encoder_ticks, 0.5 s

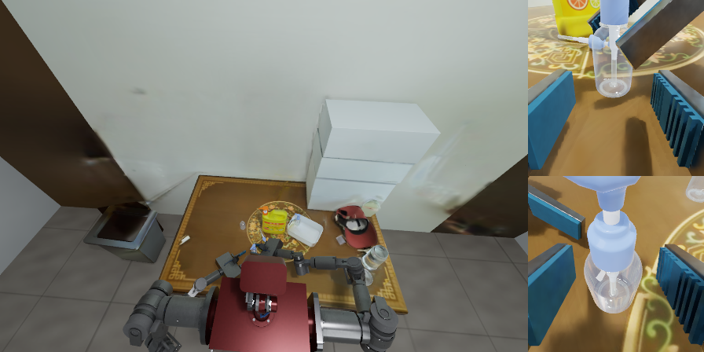R joints 155 -81 -22 81 14 -15 -120, 396 70 54, 30 76 -58, 93 -37 0, 50. L joints -62 -82 118 -111 -61 19 71, 359 116 36, 66 -71 -24, -73 -68 0, 48. Camera -114 -7 1245, 68 4 -73, 8 -100 1
3812,1126,1800,2972,2212,1879,681,50,1339,1110,3396,787,1357,2263,2852,48

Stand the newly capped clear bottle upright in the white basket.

3830,1109,1794,2972,2310,1852,607,50,1347,1112,3391,777,1365,2265,2844,48
